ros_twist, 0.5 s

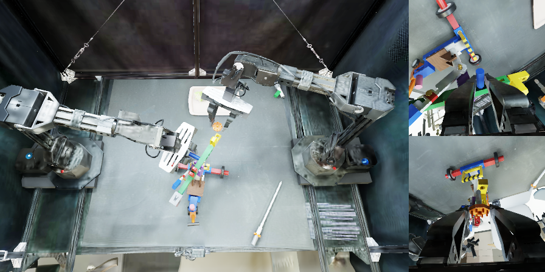R 44 -64 248, -38 22 -90, -49 -87 -1, 29. L -32 13 191, 14 -36 -92, 82 -49 31, 12. Camera -319 -5 974, 41 -2 -91, -2 -100 2

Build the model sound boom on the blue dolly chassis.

right_twist: {linear: {x: -0.003, y: 0.002, z: -0.006}, angular: {x: 0.00, y: 0.00, z: 0.00}}
right_gripper: {position: 0.000}
left_twist: {linear: {x: 0.000, y: 0.000, z: 0.000}, angular: {x: 0.00, y: 0.00, z: 0.00}}
left_gripper: {position: 0.000}
